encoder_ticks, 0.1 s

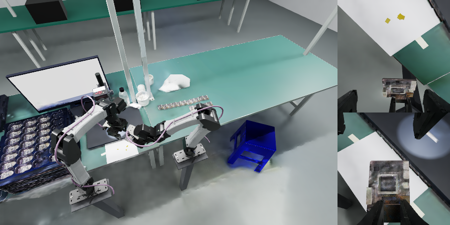R joints 72 70 38 -10 19 13, 157 0 152, 52 56 -64, 76 -65 4, 14. L joints -49 100 92 -82 8 -98, 190 54 189, -11 -10 -99, 75 -66 -2, 54. Camera -377 -16 1021, 58 -23 -78, -37 -93 0
2869,2849,2479,1938,2262,2197,14,1491,3185,3100,1113,2142,936,54

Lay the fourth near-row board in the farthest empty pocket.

2872,2838,2504,1943,2264,2210,7,1486,3187,3093,1129,2157,927,55
